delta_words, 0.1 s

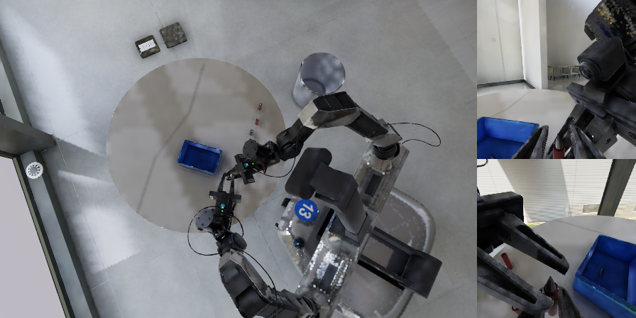R -31 987 127, -76 58 -28, -34 0 94, 11. L -32 954 121, 14 22 97, 99 -1 -14, 23. Camera 1508, 0 98 19, 100 0 0

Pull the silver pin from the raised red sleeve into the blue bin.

R close 11 L right 1 down 4 away 2 tipaway 0 close 14
